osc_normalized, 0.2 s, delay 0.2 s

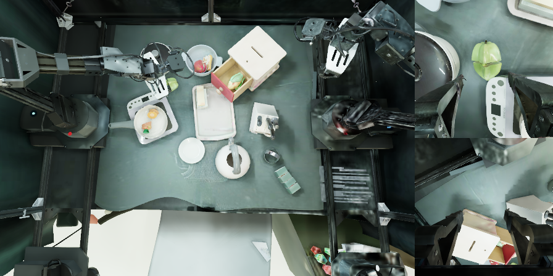R 117 -339 251, 0 1 -100, -92 39 0, 60. L 135 168 74, 21 -17 -96, -91 -40 -12, 61. Camera -230 1 946, 18 1 -98, 1 -100 -1

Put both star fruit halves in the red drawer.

[0.000, 0.000, 0.000, 0.000, 0.000, 0.000, -0.91, 0.019, -0.012, -0.120, 0.009, 0.012, 0.006, -0.96]
